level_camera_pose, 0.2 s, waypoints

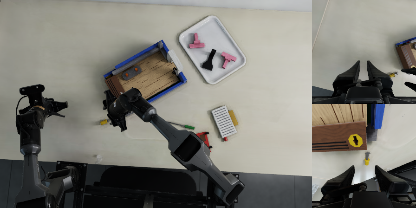R -181 1247 133, -44 89 -16, 41 4 -91, 59. L -392 1156 169, -7 92 40, 98 0 17, 22. Camera 1315, 0 99 14, 100 0 0
R455812283456589484541504409059 L402789292493592540598500517022

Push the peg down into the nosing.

R455815281457588481541500409059
